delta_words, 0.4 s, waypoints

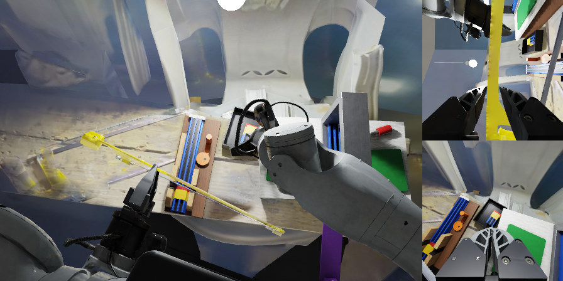R 100 861 264, -12 90 42, 97 0 25, 0. L -110 793 176, 39 3 92, -1 100 -2, 25. Camera 992, 0 96 29, 100 0 0

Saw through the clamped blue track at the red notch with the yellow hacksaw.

R right 3 up 2 away 2 tipaway 0 L right 3 up 4 tipaway 1 close 25
